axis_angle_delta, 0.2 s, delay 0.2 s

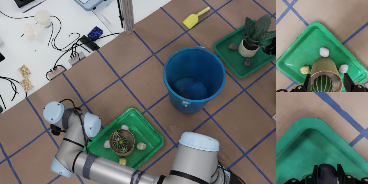R 397 -506 43, 26 21 -94, -64 77 0, 36. L 560 545 233, -13 -16 -98, 75 -66 0, 57. Camera 158 520 1454, 32 -20 -93, -61 -79 -4

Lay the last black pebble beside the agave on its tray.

right position: 0.3 0.2 -0.9; rotation: 0.64 0.76 0.13 0.1; gripper: 0.0
left position: 0.0 0.0 0.0; rotation: 0.44 -0.59 -0.67 0.1
